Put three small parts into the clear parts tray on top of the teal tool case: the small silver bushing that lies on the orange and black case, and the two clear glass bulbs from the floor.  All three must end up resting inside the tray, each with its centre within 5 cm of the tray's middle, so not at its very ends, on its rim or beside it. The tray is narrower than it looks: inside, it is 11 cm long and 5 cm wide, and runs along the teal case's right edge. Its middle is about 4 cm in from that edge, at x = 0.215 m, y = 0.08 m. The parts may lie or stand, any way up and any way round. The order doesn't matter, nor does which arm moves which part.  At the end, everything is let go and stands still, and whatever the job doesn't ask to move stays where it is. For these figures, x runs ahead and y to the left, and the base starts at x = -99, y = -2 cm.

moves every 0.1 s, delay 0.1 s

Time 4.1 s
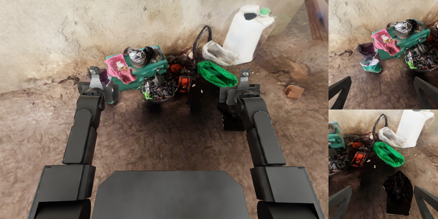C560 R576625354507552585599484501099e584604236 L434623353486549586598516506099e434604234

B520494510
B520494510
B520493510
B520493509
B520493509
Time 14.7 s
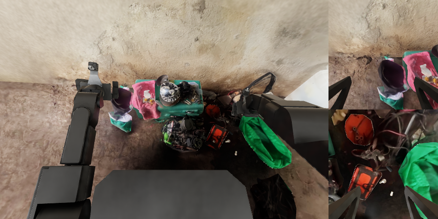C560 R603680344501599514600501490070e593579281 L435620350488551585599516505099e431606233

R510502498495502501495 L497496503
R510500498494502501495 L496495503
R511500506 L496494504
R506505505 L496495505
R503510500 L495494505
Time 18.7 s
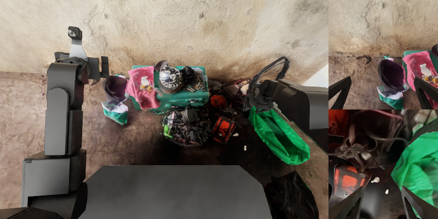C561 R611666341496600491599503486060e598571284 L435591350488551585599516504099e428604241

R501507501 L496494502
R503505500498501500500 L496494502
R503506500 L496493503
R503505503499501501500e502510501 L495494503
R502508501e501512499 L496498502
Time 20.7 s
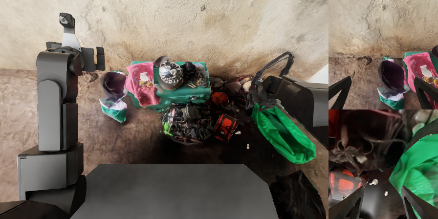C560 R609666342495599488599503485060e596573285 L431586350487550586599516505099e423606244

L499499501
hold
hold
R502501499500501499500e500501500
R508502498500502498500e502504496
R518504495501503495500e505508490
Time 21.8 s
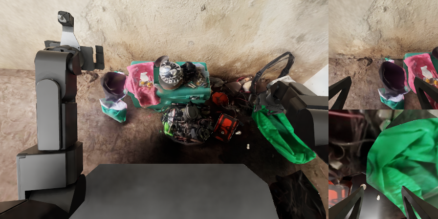C560 R623667337504600495595495468060e601581273 L430585350487549586598516505099e423605245

R522490487505501490500e516515463
R510492483506502494500e516515460
R501492479505499495500e516513458
R492492476504498497500e516509458
R483491476503497499500e515506460
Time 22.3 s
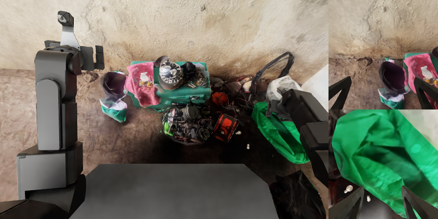C560 R629664328512599502591489461060e608587256 L430585350487549586598516505099e423605245

R474492474502496501500e514503462
R468494472501495503500e513501464
R465496468500494504500e513499467
R464496468499495505500e512497470
R466496469498494504500e510496475
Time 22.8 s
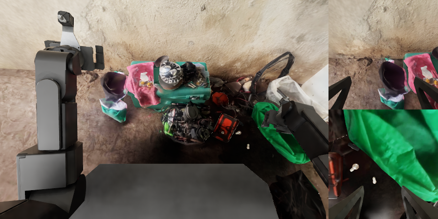C560 R615661311506600503593496462060e614588237 L430585350487549586598516505099e423605245

R470496474498495505500e508496481
R476497478498496504500e506497486
R486499486498497502500e504498492
R492501492498497501500e502499497
R496502496
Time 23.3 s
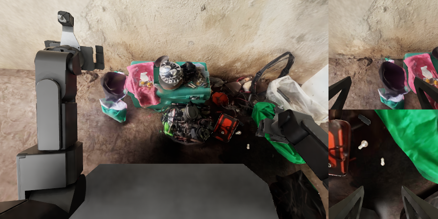C560 R606659303500600502594501466060e617587230 L430585350487549586599516505099e423605245

R498503496
R498503496
R498503496
R498503496
R498503496
R499502497
R500501498
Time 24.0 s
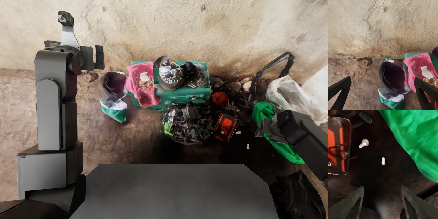C560 R605660303500600501594500467060e617587230 L430585350487549586599516505099e423605245

R500501498
hold
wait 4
R501512499500501500494
R501524499501501500494
R500536497499501500485
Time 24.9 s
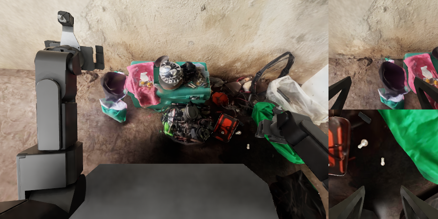C560 R606662303501600502595500468055e617587230 L430585350487549586599516505099e423605245

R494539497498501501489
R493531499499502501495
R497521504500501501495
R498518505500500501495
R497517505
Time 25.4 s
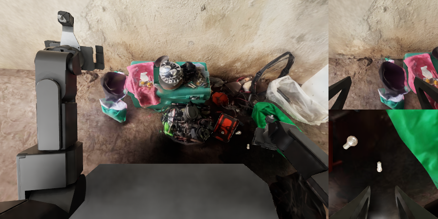C560 R607676300501600500595499468038e612591232 L430585350487549586599516505099e423605245

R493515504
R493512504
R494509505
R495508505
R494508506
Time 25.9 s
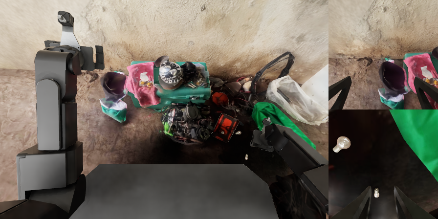C560 R608683300501600500594499467036e610592235 L430585350487549586599516505099e423605245

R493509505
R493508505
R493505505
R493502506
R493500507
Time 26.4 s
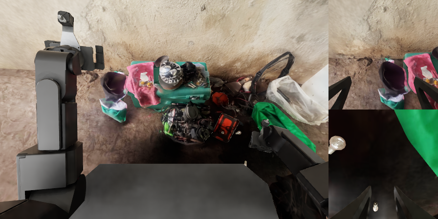C560 R607685299501600499594499467036e609593236 L430585350487549586599516505099e423605245

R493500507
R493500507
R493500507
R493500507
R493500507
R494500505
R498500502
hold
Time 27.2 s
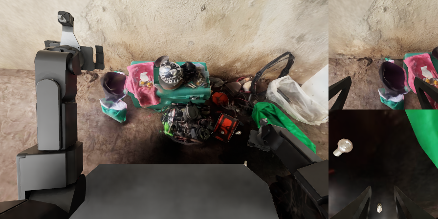C560 R606685301500600500594500467036e608594236 L430585350487549586599516505099e423605245

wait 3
R496500494501501500500
R493500486501502500500
R486500475500502501500
R485501467499503501500
R489499481
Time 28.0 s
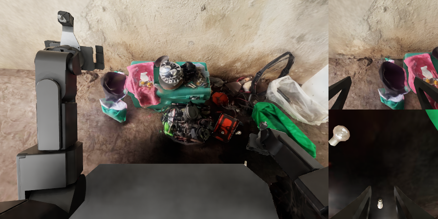C560 R603686295501600500593499464036e608594232 L430585350487549586599516505099e423605245

R489497487502501501500
R491496487502503500500
R489497481
R492500485
R494498491501501501500
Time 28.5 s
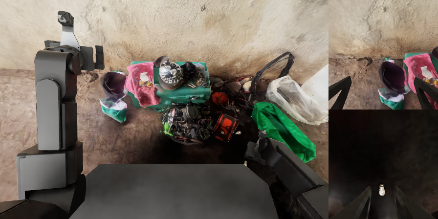C560 R599686286500600499592499462036e607595223 L430585350487549586599516505099e423605245

R497497493
R496498491501502501500
R496499488
R496498491
R496498492501502500500
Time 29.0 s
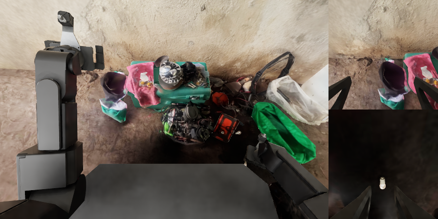C560 R597686282500600500592500461036e607596219 L430585350487549586599516505099e423605245

R496498492
R496499492
R498498496
R500498499
R501498499
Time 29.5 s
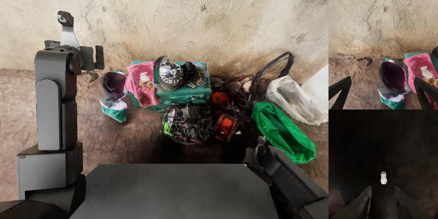C560 R595686280500600500591500459036e606596217 L430585350487549586599516505099e423605245

R501498499
R501498499
R501498499
R501498499
R500499498
R500499498
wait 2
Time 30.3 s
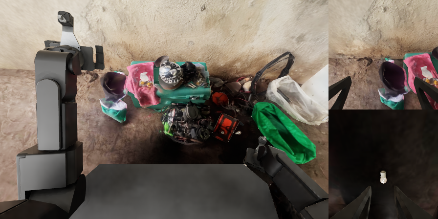C560 R595686280500600501591500459036e606596216 L430585350487549586599516505099e423605245

hold
R501502500
R501504500
R501507500
R503509500
R503508500
R503507503
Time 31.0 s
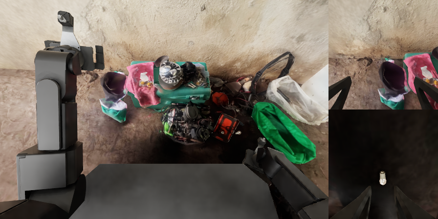C560 R596689278500600500591500459036e605596216 L430585350487549586599516505099e423605245

R502507505
R501507504
R501506502
R501505502
R501505503
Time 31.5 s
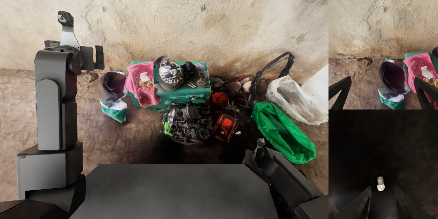C560 R596691279500600501591500459036e605597218 L430585350487549586599516505099e423605245

R500505503
R500504502
R499504502
R500504503
R499505503
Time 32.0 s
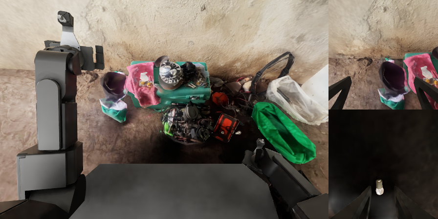C560 R597693279501600501591500458036e604598218 L430585350487549586599516505099e423605245

R500505503
R499505502
R499505501
R500500500
hold
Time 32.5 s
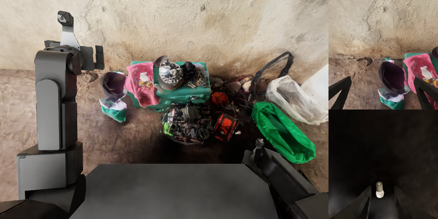C560 R597694280500600501591500458036e604598219 L430585350487549586599516505099e423605245

R499499500
hold
R499499502
R499499502
hold
R497500503501499500495
R495500504501499500495
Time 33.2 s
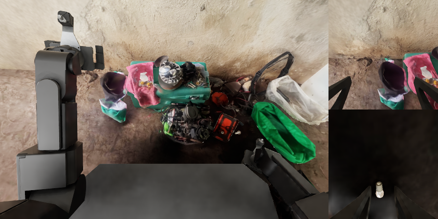C560 R597693280501600502591500458034e604598219 L430585350487549586599516505099e423605245

R495500503500499501492
R495500502500499501492
R497500501500500500492
R497500501500499500492
R496500502500499501492
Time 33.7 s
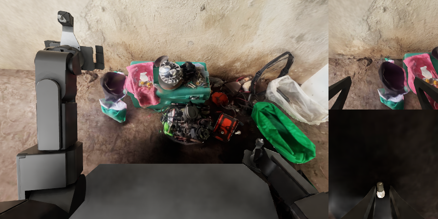C560 R596694280501600502591500458018e603598219 L430585350487549586599516505099e423605245

R497500502500499501493
R497500502500499501494
R498500501500499500495
R498500501500499500495
R498500502500500500495
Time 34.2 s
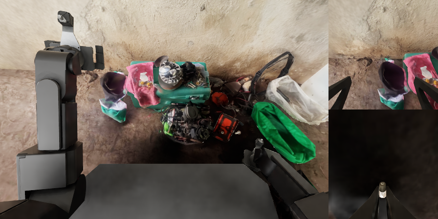C560 R596694280501600502591500458010e603598219 L430585350487549586599516505099e423605245

R498500502500500500495
R497498502500499501506
R497495501
R498491502
R500489501
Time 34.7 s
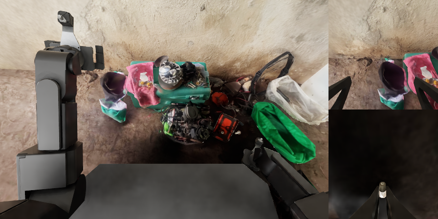C560 R595692281500600502591501458010e603598219 L430585350487549586599516505099e423605245

R502483499
R505477499
R507468502
R507462503
R506451505
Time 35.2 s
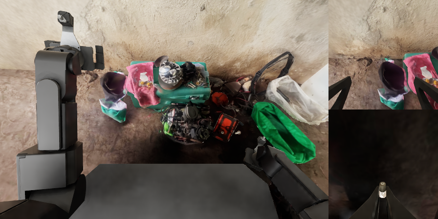C560 R593683279499600500591501458010e607595215 L430585350487549586599516505099e423605245

R505442506
R498442519504496499500
R490446530505495499500
R484460534504495499500
R483470538505493499500
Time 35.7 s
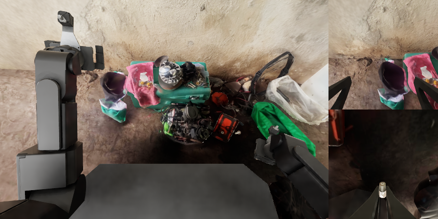C560 R592659284500600501591501459010e613590214 L430585350487549586599516505099e423605245

R484478534503494499500e508494534
R492487520502496499500e510491525
R493485521502495499500
R492483523501496498500
R485480531502495499500
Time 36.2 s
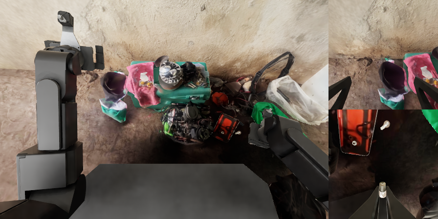C560 R584650297500600505594501466010e615588228 L431585350487549586599516505099e423605245

R490485524503497500500e507489529
R488488520502496500500e507488529
R490485521500494497500
R490478532503496497500
R493486523502497499500
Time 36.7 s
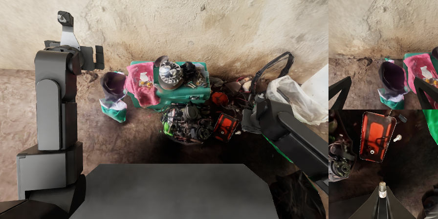C560 R578641310501600509596502471010e615586242 L430585350487549586599516505099e423605245

R489492519501497500500e503487529
R487493521500496499500e501484535
R491483532502494496500
R501487524502498497500
R494495520500498498500
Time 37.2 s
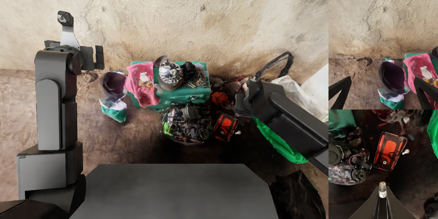C560 R571635321499599513597504477010e614582255 L430585350487549586599516505099e423605245

R485497522499497499500e493487532
R481492533501496499500e491483540
R494490525502497497500
R494497521501498498500
R488502523500496498500
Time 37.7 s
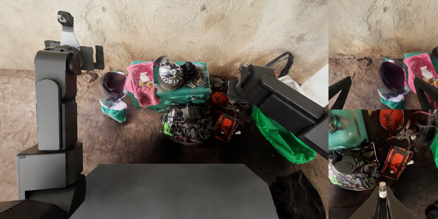C560 R564632332499599514598503482010e610577269 L430585350487549586598516505099e423605245

R483497533501497498500e484486534
R490494525e492483527
R495497523501498497500
R491503525501497498500
R484503530500496499500
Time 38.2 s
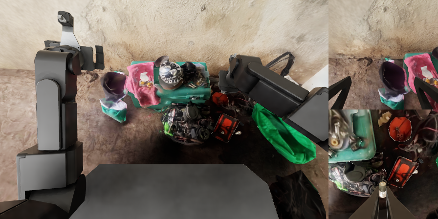C560 R558630344500599517599503487010e604573278 L430585350487549586599516505099e423605245

R490497523e487487522
R494498524501500498500e488485522
R494500528501498496500
R488500531501498498500
R489499522
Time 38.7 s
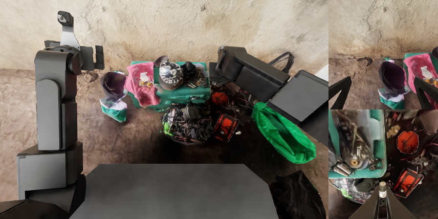C560 R550630357499598520600502493010e596570287 L430585350487549586599516505099e423605245

R496501517499499499500
R499501517500499498500
R498499518
R495498514500499499500
R498499511
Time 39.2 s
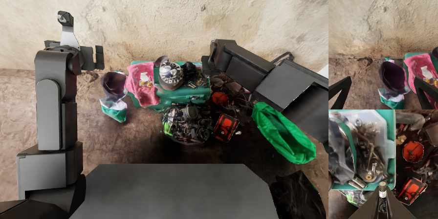C560 R545629365499598521600502495010e588568293 L430585350487549586599516505099e423605245

R501500510500500499500
R501500509
R499499508500499499500
R499498509e494489509
R499498509e494489509
